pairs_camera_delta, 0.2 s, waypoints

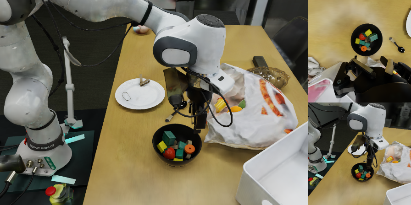R 129 65 840, -1 76 65, -5 -65 76, 89. Camera 752, 1 -76 -65

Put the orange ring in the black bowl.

done
